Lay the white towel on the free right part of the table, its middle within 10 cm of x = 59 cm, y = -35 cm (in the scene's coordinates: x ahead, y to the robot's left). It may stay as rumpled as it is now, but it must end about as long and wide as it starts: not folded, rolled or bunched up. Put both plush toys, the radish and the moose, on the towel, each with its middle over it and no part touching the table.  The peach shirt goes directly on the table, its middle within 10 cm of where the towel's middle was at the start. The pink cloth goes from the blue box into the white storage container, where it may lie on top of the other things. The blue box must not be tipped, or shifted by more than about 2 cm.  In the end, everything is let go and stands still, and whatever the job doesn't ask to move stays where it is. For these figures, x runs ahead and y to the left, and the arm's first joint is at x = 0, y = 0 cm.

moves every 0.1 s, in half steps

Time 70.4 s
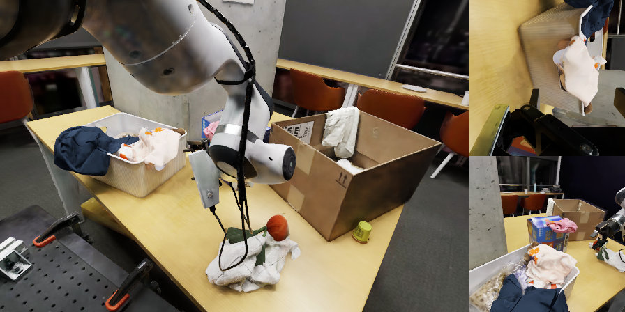C531 R472602406431542559470409530085e450494306

R493488521517506511500
R493490521517506511500
R497490517516506507500
R503490514513506504500
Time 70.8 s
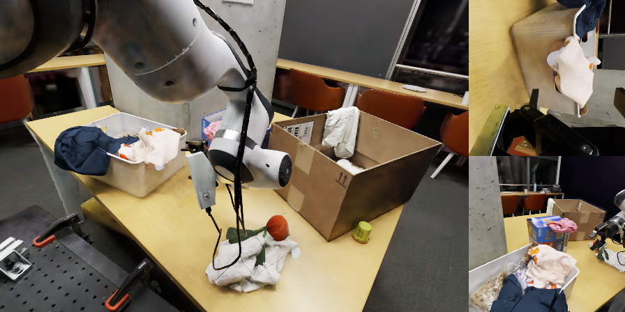C531 R470602408430538561474407527085e452496307

R507488510511506503500
R509486508511506503500
R509486508510506501500
R509486508510506501500
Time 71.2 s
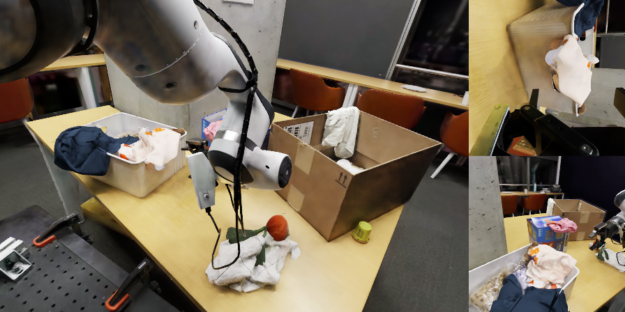C531 R470601409430536562474407526085e452496306

R506490506508504500500
R504496501506504500500
hold
hold
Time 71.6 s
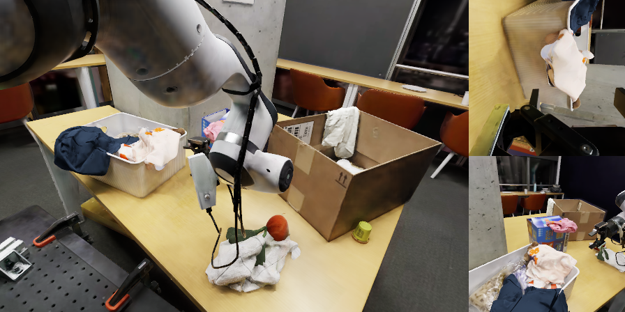C531 R471600409431534564475406523085e453497305

R494502500
R494502500
R496502499
hold
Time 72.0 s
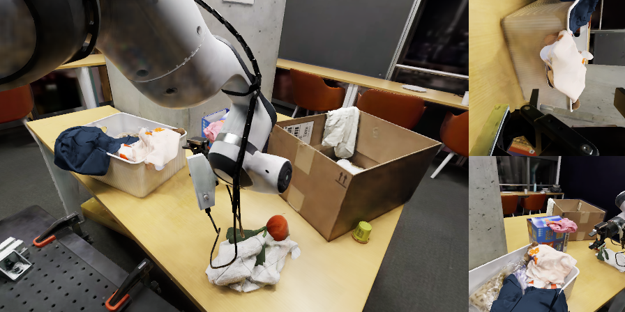C531 R470600410431533564476406523085e453497305

hold
hold
hold
hold
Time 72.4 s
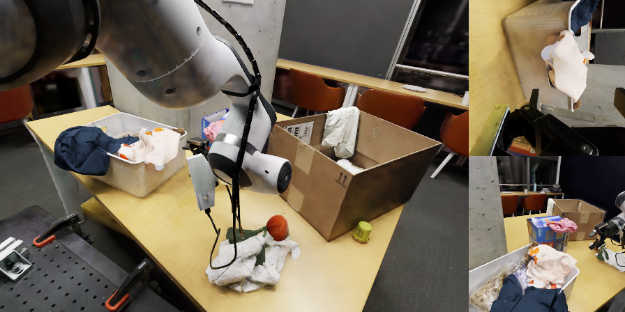C531 R471601410431534564475406523085e453497305

hold
hold
R499496499
R487504513
R475514529
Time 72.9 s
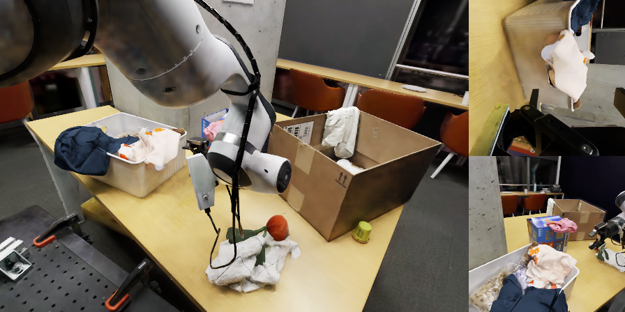C531 R470601410432534565475406523085e452496305

R460526550500498500500
R447538566
R451540564
R450546569501496501500
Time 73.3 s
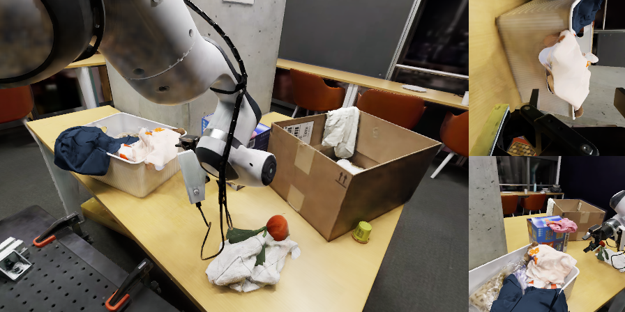C531 R463604417431535564474406524085e451497309

R453548571
R457546573
R460540573
R464534568
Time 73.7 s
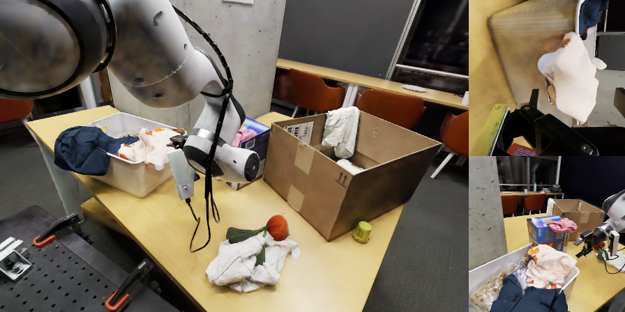C531 R454608425431535563474406524085e450501314

R470528560
R477524553
R485520544
R491518538
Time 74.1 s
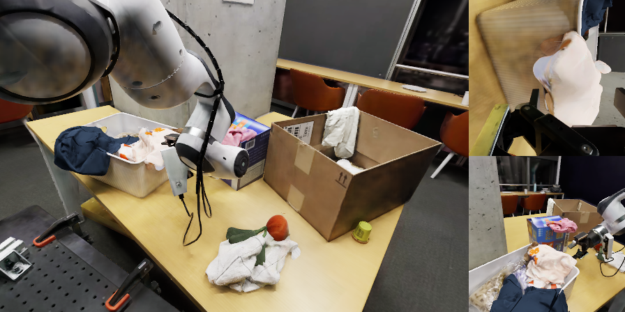C531 R449610431430535563474406523085e449502317

R493516535
R493516533
R493516533
R493516533
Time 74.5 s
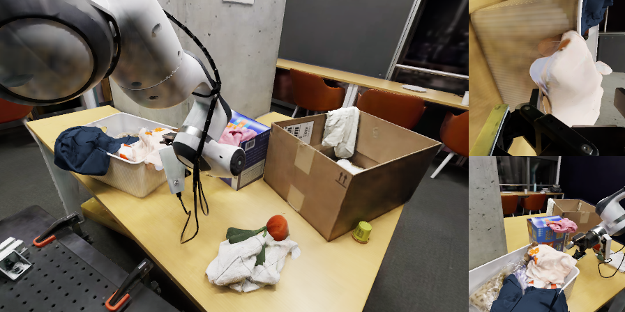C531 R447610433430535563474406523085e448503318

R492516531
R495514531
R498514528
R500512525
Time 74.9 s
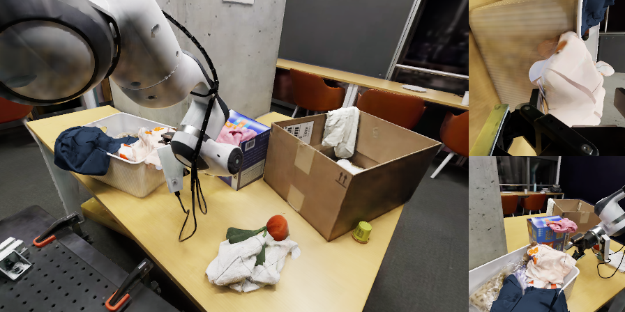C531 R446611434431535563474406523085e448503319

R502512521
R502514521
R502514521
R502514521
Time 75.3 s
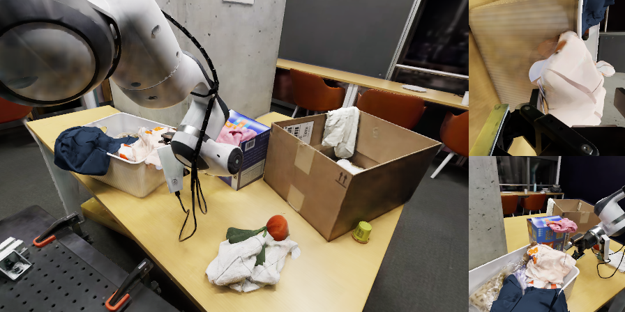C531 R446611435431535563474406523085e448504319

R503512520
R502508516
R500502511
R500498506
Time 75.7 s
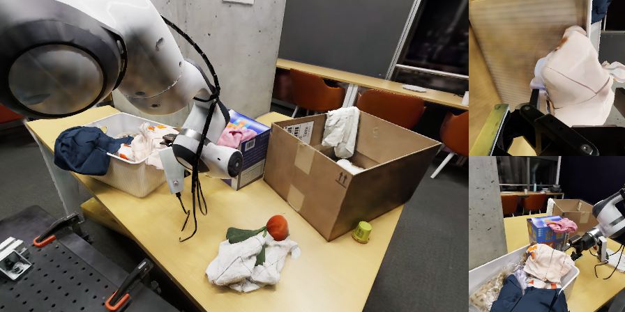C531 R446613437431534564475406522085e448507320

R499494501
R499492499
R497492497
R497494497
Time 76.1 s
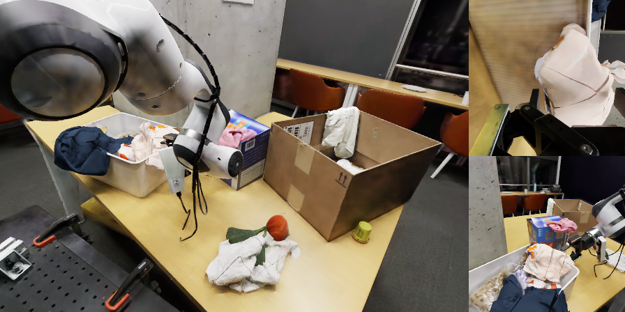C531 R446613437431534564475406522085e448508321

R497494494
R497494494
R497494494
R497494494
R497494494
R497494494
R499496496
R499498496
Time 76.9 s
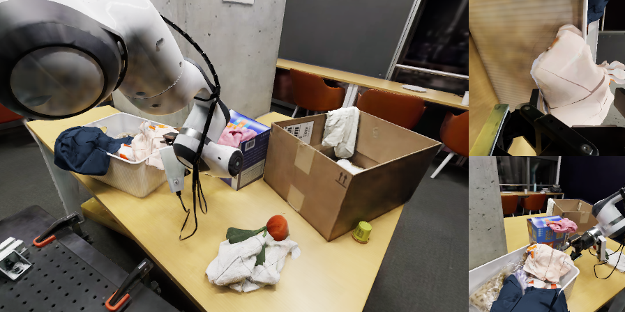C531 R446612438430533564475406522085e448507321

R500500494
R500502494
R500504494
R500504494
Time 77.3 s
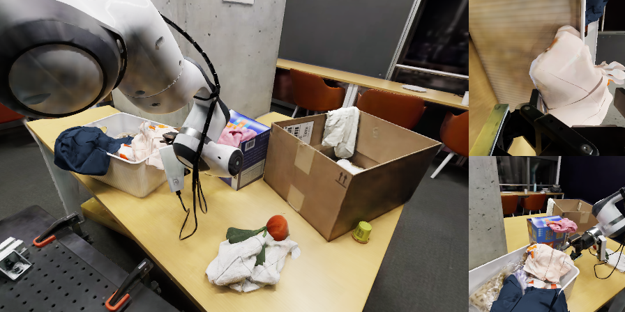C531 R446612437430533563475406522085e448507321

R501504496
R501504496
R501504496
R503504497
R503504497
R503502497
hold
